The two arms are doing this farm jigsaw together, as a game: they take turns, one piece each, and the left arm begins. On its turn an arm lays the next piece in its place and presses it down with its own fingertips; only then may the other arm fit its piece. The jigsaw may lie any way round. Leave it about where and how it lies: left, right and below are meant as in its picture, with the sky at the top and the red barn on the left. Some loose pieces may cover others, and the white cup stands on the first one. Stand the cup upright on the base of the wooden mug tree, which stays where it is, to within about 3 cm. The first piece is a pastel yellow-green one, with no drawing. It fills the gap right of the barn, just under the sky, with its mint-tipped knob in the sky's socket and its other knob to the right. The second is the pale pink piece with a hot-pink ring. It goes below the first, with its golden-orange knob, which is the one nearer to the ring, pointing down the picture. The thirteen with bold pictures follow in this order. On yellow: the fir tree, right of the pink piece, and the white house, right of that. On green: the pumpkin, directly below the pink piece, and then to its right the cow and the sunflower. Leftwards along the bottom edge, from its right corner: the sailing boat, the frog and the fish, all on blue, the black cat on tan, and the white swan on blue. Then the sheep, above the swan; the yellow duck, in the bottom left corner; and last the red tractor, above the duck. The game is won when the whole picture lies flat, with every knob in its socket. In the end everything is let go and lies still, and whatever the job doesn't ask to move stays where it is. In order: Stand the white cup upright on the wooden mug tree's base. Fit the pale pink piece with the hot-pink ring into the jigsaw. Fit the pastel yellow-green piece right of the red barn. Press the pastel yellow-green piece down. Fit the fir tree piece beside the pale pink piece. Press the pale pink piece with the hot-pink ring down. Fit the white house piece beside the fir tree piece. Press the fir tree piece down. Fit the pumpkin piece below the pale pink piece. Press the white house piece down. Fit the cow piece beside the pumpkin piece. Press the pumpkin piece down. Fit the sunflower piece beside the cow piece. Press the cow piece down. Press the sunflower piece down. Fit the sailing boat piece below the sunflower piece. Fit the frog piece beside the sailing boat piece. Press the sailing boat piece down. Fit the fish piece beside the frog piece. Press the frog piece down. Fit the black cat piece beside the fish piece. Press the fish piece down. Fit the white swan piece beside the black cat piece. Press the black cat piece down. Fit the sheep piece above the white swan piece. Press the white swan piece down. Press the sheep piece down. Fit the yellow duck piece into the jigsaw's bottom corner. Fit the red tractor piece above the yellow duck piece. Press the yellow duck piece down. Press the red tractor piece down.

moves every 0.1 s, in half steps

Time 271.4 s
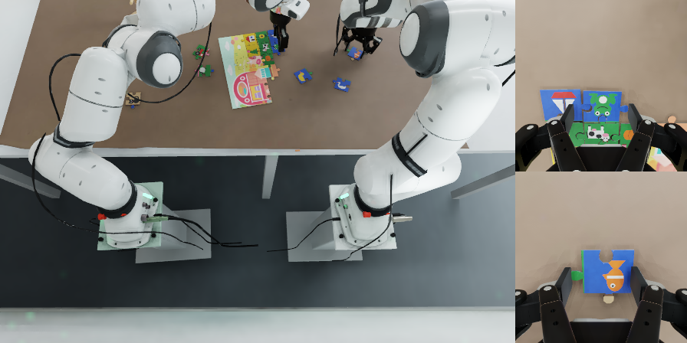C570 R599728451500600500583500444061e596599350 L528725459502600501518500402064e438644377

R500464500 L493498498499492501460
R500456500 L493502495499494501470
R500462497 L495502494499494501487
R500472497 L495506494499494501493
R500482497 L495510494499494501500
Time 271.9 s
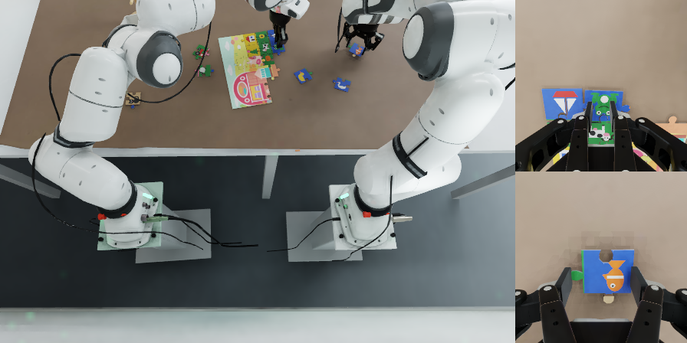C570 R599724451500600502583501444061e596598347 L528725459502600501519500402026e438644378

R500488497 L495512494
R500492497 L495514494
R500492497 L495514494
R500490500 L496512496
R499492501 L495512494
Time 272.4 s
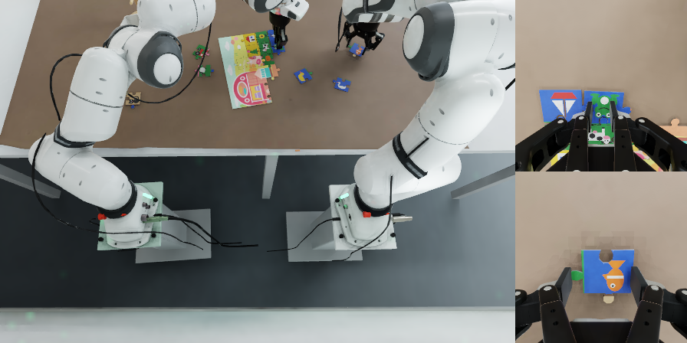C570 R599723450500600500583500444061e596598347 L528727459502600500519500402026e438645378

R500494503 L495514494
L493514493
L493514493
L492516491
L491516490
L491518490
L489518488
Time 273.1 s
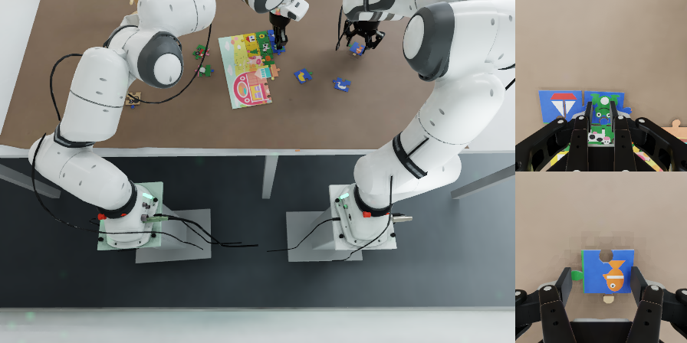C570 R599722451500600500583500444061e596598347 L528727459503600500519500402026e438645378

L489518488
L489518488
L489518488
L489518488
L488518487
L488518487
L487518485
L487518485
L487518485
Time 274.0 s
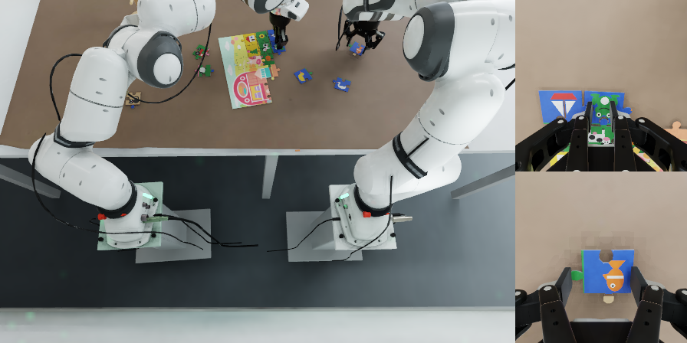C570 R599722451500600500583500444061e596598347 L528727460503600501520500402026e438645378

L487518485
L487518485
L487518485
L487518485
R490494498501496499490 L489504488
R479488497503492497490 L491488490
R452486494507482496490 L491474490
R427482493510476494490 L492462491
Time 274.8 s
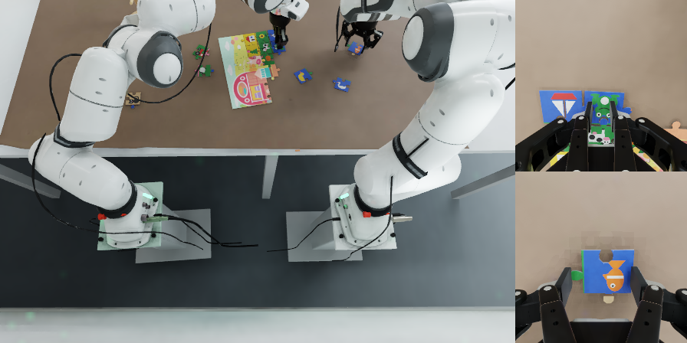C570 R596722451502600501585498448061e595598347 L528727460504600501521500402026e438644378

R409484490515468492490 L478458484
R400486484517466493490 L465458478
R410488483516468494490 L456464472497500505500
R413490480517468495490 L430472460495502507500
R415490482517468495490 L412478449497502505500
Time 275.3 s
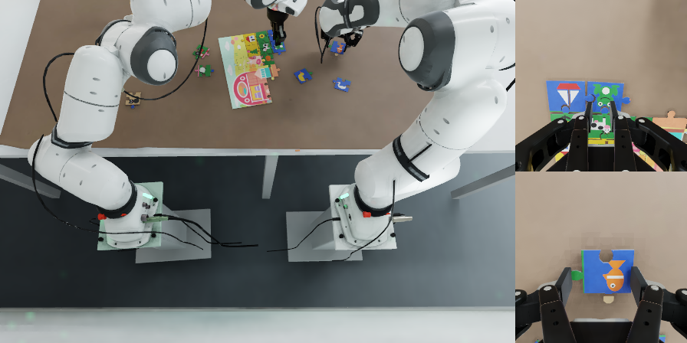C570 R579721450506599510594497467061e592597343 L525722459504600501521500402026e435639377

R419490484517470495490 L409482445497504505500
R419492484516470497490 L396484437497506505518
R419492484517470498490 L391484431497506505518
R419492484517470498490 L387486426498508504517
R443492487513478499490 L409486436498506504500
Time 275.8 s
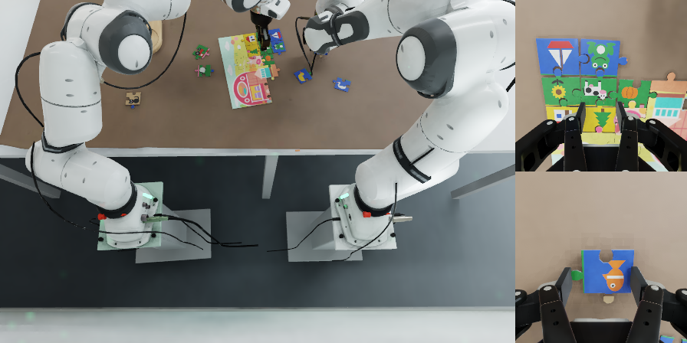C570 R563721449507598520599496486061e590596340 L511722454503600500520500402044e425625373

R441490485513478499490 L408488435500508506500
R440490489514476501490 L406488433500508506500
R430490487517474501490 L401488430500508503500
R446492487513480502490 L417488440500506503500
R449492484511482501490 L412488439500506503500
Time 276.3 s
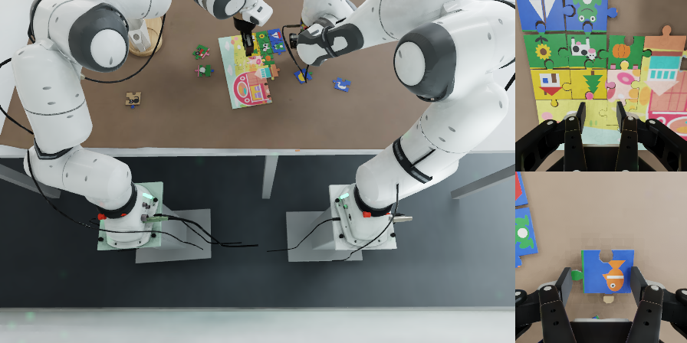C570 R552721448504596528600496500061e588596340 L497721448502600500519500402044e417614367

R451490487511482501490 L408488438500506503500
R445488490513480502490 L401488433500508503500
R458490489510484502490 L419488441501508504500
R464492489510486502490 L415488439501508504518
R466492492510488502490 L412488436501508504518
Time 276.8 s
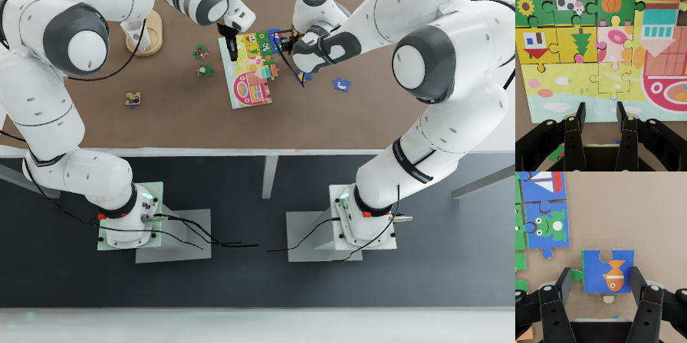C570 R544720447501594534599495511061e587596339 L484721442502600500517499401051e411607359

R464494492508488503490 L404490433500508503517
R471494491505490503490 L418490444501506504500
R475496493505492503490 L414490442501506504500
R479496494505492503490 L412490439503506503500
R479496494505492503490 L404490433503508503500
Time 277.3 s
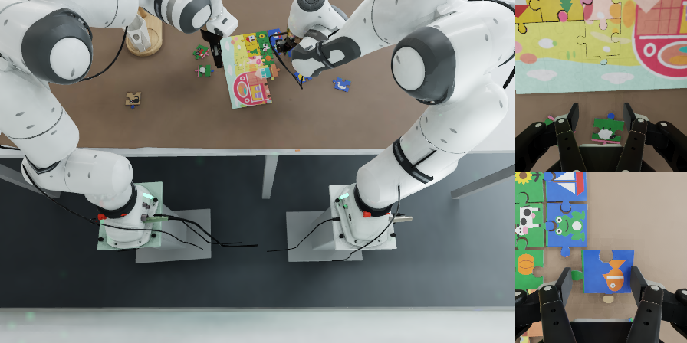C570 R540719447499593536599495516061e587596339 L472721437502600499515499401062e407602351

R483498493504494502490 L420490443501506504500
R488498495 L414490442502506506518
R492498497 L412490442501506504518
R495498497 L402492437503508503517
R495498497 L418492447503506503500
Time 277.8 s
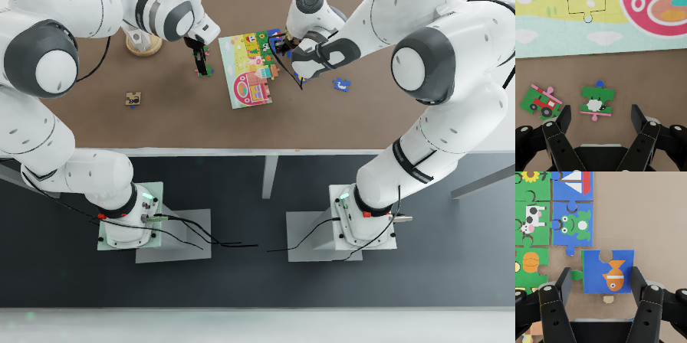C570 R538719446499593537598494518061e586596339 L458720430503600499513498401080e404597340

R495498497 L413492446504506504500
R495498497 L412492442502506506500
R497498497 L402492437502506506500
L418492447502506506500
L415492447504506504500
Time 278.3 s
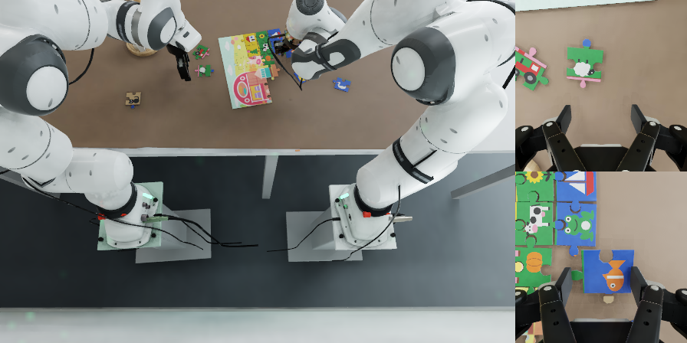C570 R537719446498593538598495518061e586596339 L444720424502600499511499401080e402594330

L413492444503506503500
L403494439501506504500
L421494447501506504500
L418494447501506504500
L416494444503506503500
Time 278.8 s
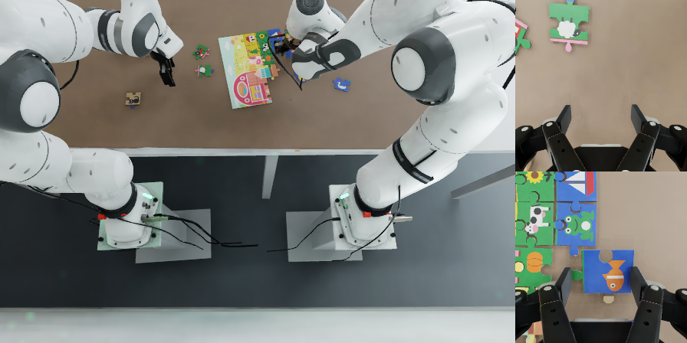C570 R537719446498593538598495518061e586596339 L433720419502600499509499400080e401593322

L406494439503508503500
L423494446503506503500
L421494444503506503500
L420494443503506503500
L414494442501506504500
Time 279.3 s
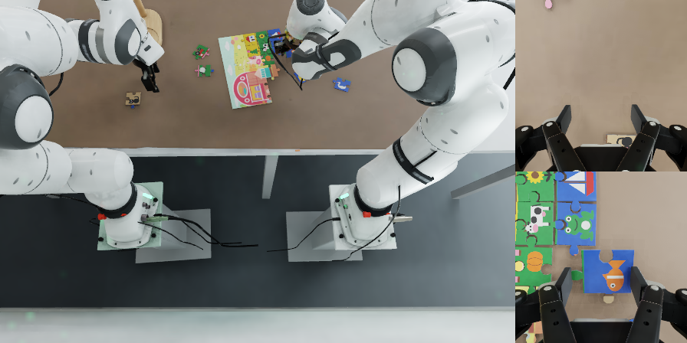C570 R538719446498592538598495518061e587596338 L418720412502600499507499400080e399593313

L410496441501506504500
L417494442501506504500
L427494444501506504500
L445494453501506504500
L453494456501506504500
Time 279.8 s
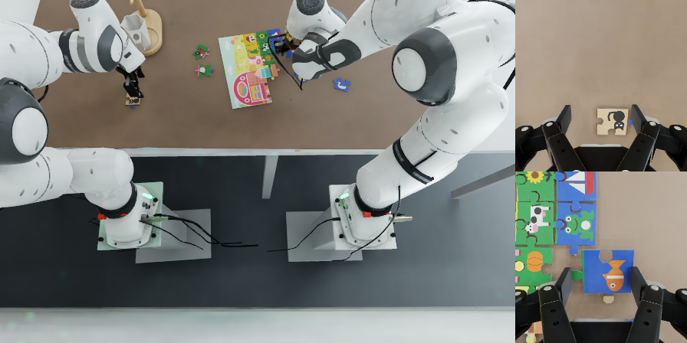C570 R538719446498592538598495518061e587596338 L406720407502600500506500400080e398593306

L457496458500506506500
L459496459500506506500
L460496461500506506500
L463496464500506506500
L463496464498506507500
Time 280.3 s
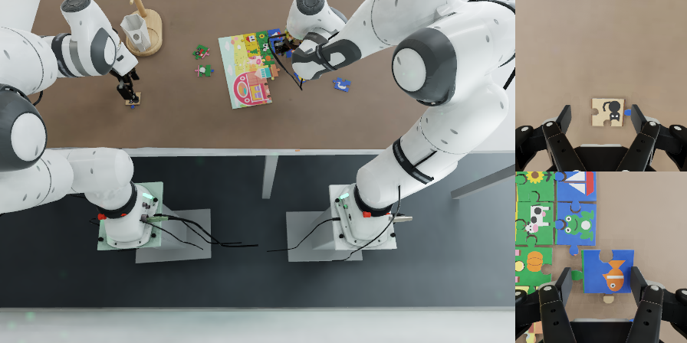C570 R538719446498592538598495518061e587596338 L403720405503600500505500400080e398594303

L463498464498506507500
L463498464498506507500
L467498465498506507500
L472496469499504508500
L478496469499504508500
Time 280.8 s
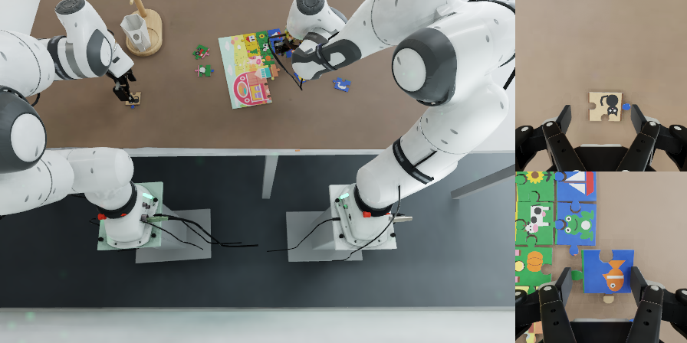C570 R538719446498592538598495518061e587596338 L400720404504600500505500400080e397594301

L479496470499506508500
L480496472499506508500
L480496472499506508500
L483494475498504507500
L488494481
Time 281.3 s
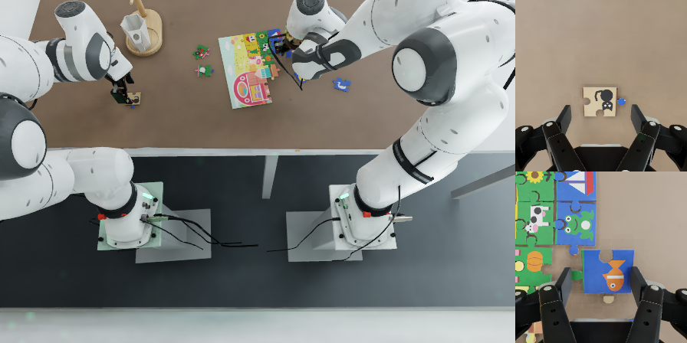C570 R538719446498592538598495518061e587596338 L398720402501600500503500400080e398595299

L495494488
L499496496
hold
L503502503
L501504504
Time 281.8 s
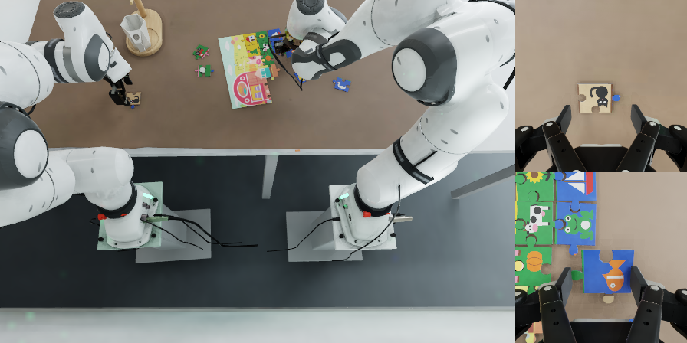C570 R538719446498593538598495518061e587596339 L397719400499600500503500400080e398595296

L501504504
L501504504
L501504504
L501504504
L501504504
L501504504
R502502509496500501490 L501504504
R506504516490500501490 L501504504
R512506532482500500490 L501502504
R514508549475498498490 L501502504
R516514569467498499490 L501500507
R513524582462498499490 L501498504
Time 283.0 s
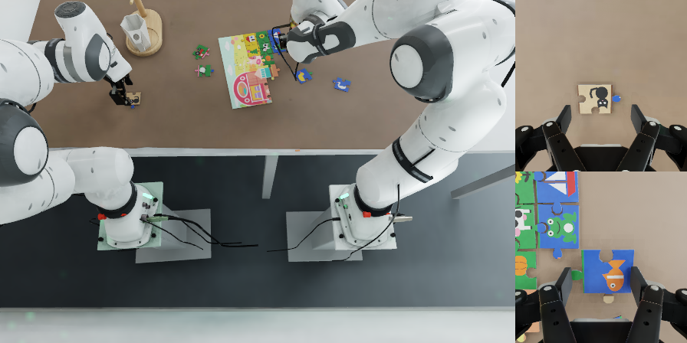C570 R543718449500597525598495517061e586597341 L397720400500600499503499400080e398595297

R501528571470496502490 L501498504
R497534569471496504490
R493536562471496504490
R493530549477496504490
R490526549480496504490
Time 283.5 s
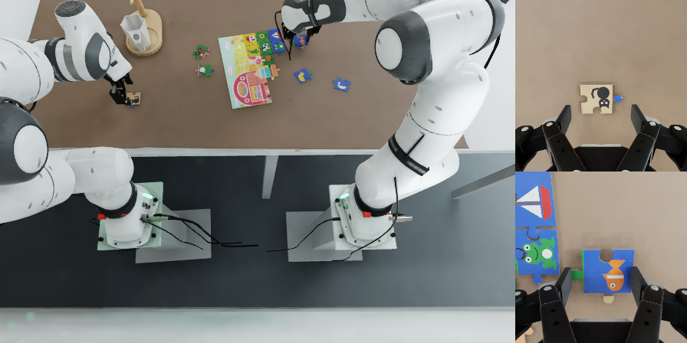C570 R546721459502600509598496517061e584603353 L397720401500600499503499400080e398595297

R489528542481496506490
R489526536481496506490
R487528530485498508490
R486530526490498506490
R485532519493496507490
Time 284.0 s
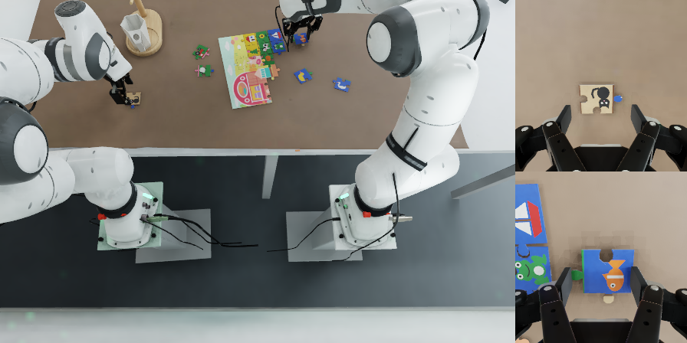C570 R547723463503600502599496517061e583607360 L397720401500600499503499400080e398595297

R485528513494496508490
R485524510494496508490
R485518510497496508490
R485516510497496508490
R484516509497496508490
R484516509497496508490
R485518510497496508490
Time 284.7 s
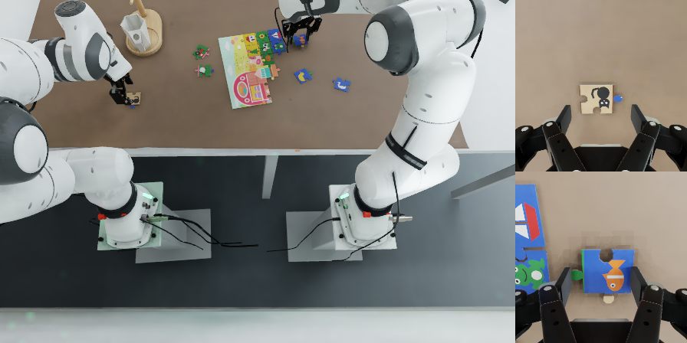C570 R547725463503600501598497517061e583608361 L397720401500600499503499400080e398595297

R487520509497496508490
R490518509497498505490
R490516509497498505490
R490514509500498506490
R488512508
